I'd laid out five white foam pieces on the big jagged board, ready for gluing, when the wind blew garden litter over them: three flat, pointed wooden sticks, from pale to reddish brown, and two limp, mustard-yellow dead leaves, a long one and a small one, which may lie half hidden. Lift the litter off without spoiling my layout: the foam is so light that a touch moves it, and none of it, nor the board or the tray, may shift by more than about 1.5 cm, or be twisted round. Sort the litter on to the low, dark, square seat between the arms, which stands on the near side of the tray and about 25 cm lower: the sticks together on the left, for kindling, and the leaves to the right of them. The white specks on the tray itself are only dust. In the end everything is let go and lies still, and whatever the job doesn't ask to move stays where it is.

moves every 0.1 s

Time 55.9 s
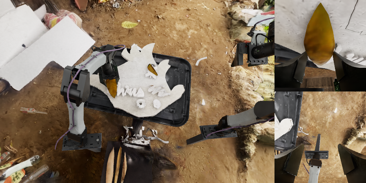C565 R639654364495589545600502506087 L467715366507600505597492521065

L501448501515500495500
L500455499513500496500
L500469497509500497500
L499478495506500498500
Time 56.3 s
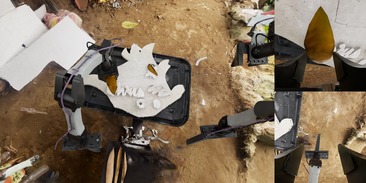C565 R639654364495589545600502506087 L468705367510598515597487520065

L499484494504500499500
L498485494503500499500
L499485494503500499500
L499485494503500499500
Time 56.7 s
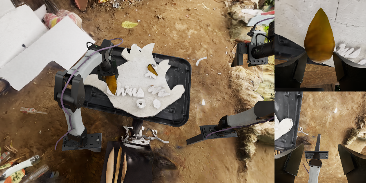C565 R639654364495589545600502506087 L468705367510598516597487520065

L499485494503500499500
L499485495503500499500
L499486495503500499500
L499490496
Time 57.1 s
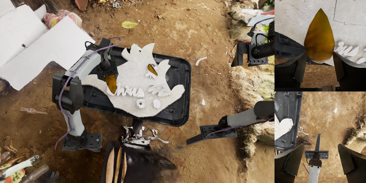C565 R639654364495589545600502506087 L468701366511598519597485520065

L499496497
L500502498
L500503499
L500503499
L500503499
L500502499
L500502499
L500502499
L500502499
L500502499
L500502499
L505502488
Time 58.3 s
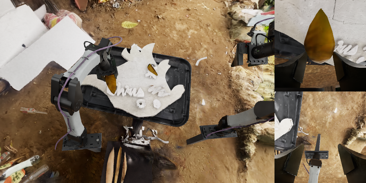C565 R639654364495589545600502506087 L468701366511597519597485520065

L509502476498501500500
L515500459497502500500
L524491450499503499500
L530485441501504498500
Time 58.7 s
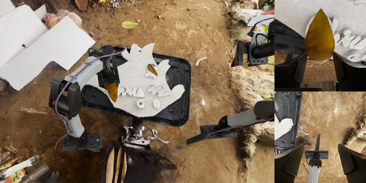C565 R639654364495589545600502506087 L472704352510599512598488518065

L531486436500503498500
L529490431498502499500
L528492430497500499500
L527494428496500500500
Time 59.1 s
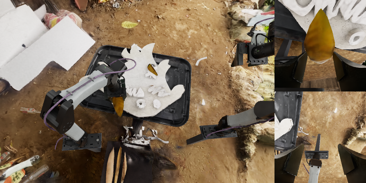C565 R639654364495589545600502506087 L482702329512599508598487512065

L526494428495499500500
L526494427495499501500
L525495427495498501500
L525495426494497501500
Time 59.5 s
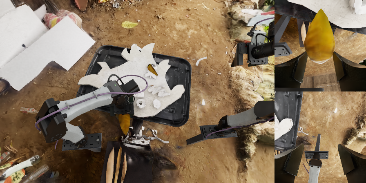C565 R639654364495589545600502506087 L492701305512599503599488506065

L524495427494497501500
L524498428494496501500
L524500427493496501500
L524509428493497501500
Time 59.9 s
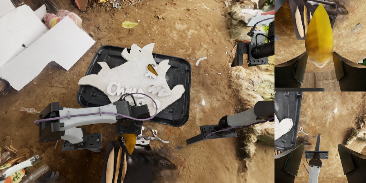C565 R639654364495589545600502506087 L500701281510599498599490503064

L527518430493497501500
L529534436493498501500
L531545440492498499500
L529557451493499498500
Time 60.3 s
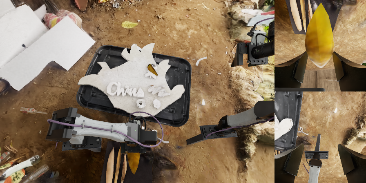C565 R639654364495589545600502506087 L505712261505600494600495501064

L528565458493500496500
L525570470494501494500
L523573477494502493500
L522574484495503492500
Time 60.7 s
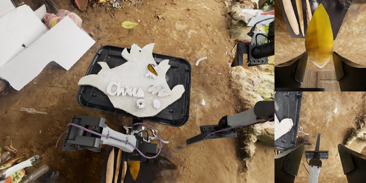C565 R639654364495589545600502506087 L506736255501600493600499500064

L522575487495504492500
L520575488495505491500
L519576488495506491500
L517576489495506491500
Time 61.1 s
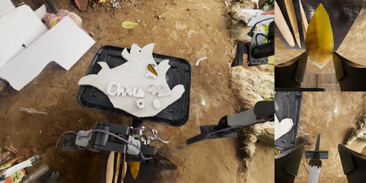C565 R639654364495589545600502506087 L507762254500600492600500499064

L517576489496507491500
L519564489496507490500
L524553489495506489500
L525534488495506489500
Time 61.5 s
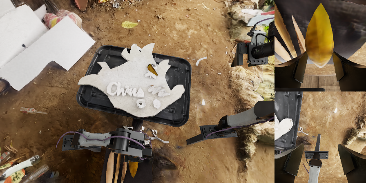C565 R639654364495589545600502506087 L506783254501600492600499498064

L521524489496505491500
L515514490496505493500
L510511491496505495500
L506508491497505497500
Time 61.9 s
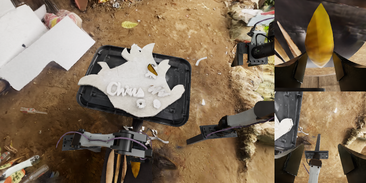C565 R639654364495589545600502506087 L510787254506599491600494497064

L505506492497505497500
L504504492497505498500
L504504492497505498500
L503504492497504498500
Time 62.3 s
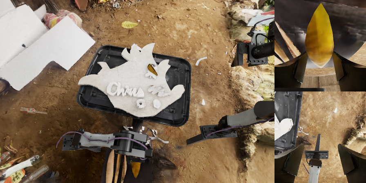C565 R639654364495589545600502506087 L510788254506599491600493497064

L503504492497504498500
L501504493497504499500
L501502495498503499500
L501501497
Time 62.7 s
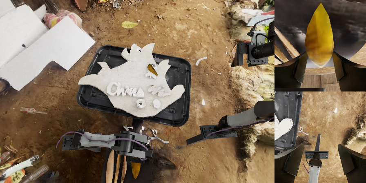C565 R639654364495589545600502506087 L511789252507599489599492494064

L501500498
hold
hold
hold
hold
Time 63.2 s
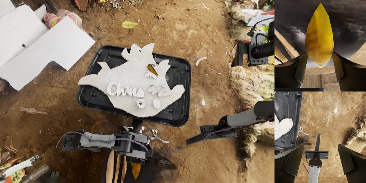C565 R639654364495589545600502506087 L511789251508599488599491493064

R489504504501499500500 L500500501500500500523
R478508507501498500500 L500500501500500500523
R462515513502496500494 L500499501500500500515
R452517518504496500494
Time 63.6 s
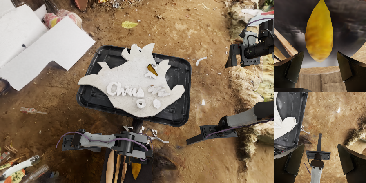C565 R630658365492590542599503512084 L511789251508599488599491493086

R445519524507497500491 L500496501
R441519528508498501495 L500493501
R438520532509499501492 L500485501500500498500
R436522535509499501495 L500477501
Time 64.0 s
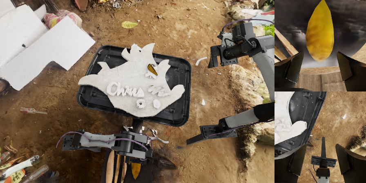C565 R609665370487589545597504522074 L509789252507599488599493493086

R435528537508499501492 L501460501500500497500
R434530537507499501495 L509444499500500495500
R434528537508499502492 L507428496500501496500
R432526537508499502495 L496422495501503499500
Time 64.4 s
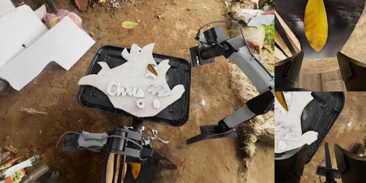C565 R588676378483588545596503529065 L512774251513598487599486492086

R431524537509498503492 L476424491504506503500
R429520538510498503495 L460429489506509506500
R428517539510497504492 L445437488509513508500
R427516538510497505495 L437444491511515509500
